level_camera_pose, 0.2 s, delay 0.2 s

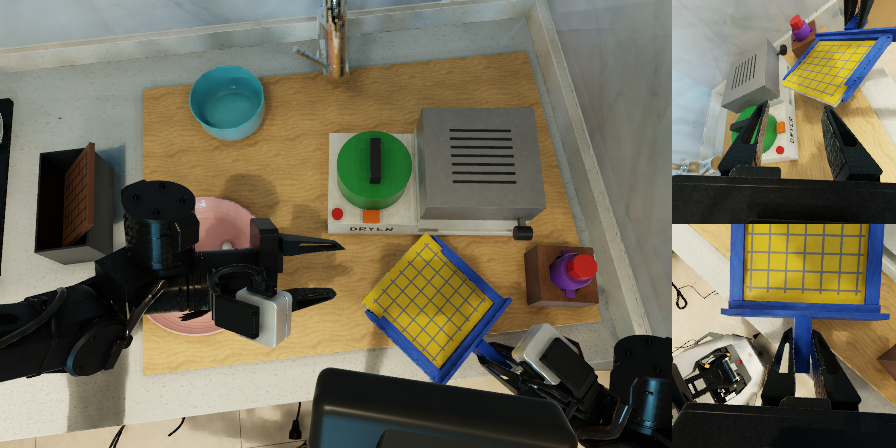R 186 594 19, -57 68 47, 68 6 73, 14. L -9 506 108, 93 33 15, -7 56 -83, 45. Camera 702, 0 95 30, 100 0 0
R547648255443568547568506573014 L498626277593533515493556417045

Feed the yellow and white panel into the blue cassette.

R545651252459575552585511552000 L498626278589536526511539409045
